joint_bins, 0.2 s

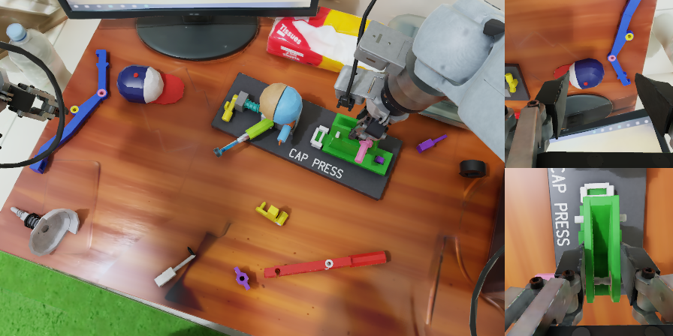R joints 50 77 -110 67 73 -26 -47, 582 -60 107, 1 20 -98, 99 -11 -1, 24. L joints 77 54 -16 -113 42 -26 -1, 431 387 207, 31 -4 -95, 11 99 -1, 55. Camera 240 4 842, 29 10 -95, 32 -95 0

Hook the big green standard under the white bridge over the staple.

127 122 129 132 128 133 132 0 128 128 128 128 128 128 128 153
